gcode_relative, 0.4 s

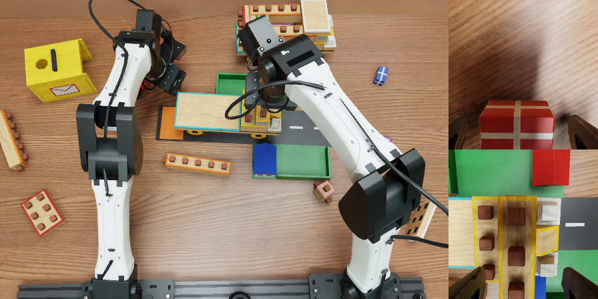R 397 -66 172, 24 -2 -97, -9 -100 0, 58. L 538 180 18, 21 -13 -97, -51 -86 0, 77. Camera 18 44 908, 34 -2 -94, -3 -100 1

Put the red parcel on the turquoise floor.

T1 G91 G1 X0.0 Y0.0 Z0.0 A0.0 B0.0 C0.0 S57.4
T2 G91 G1 X0.8 Y-0.3 Z0.3 A0.0 B-0.1 C0.0 S78.1
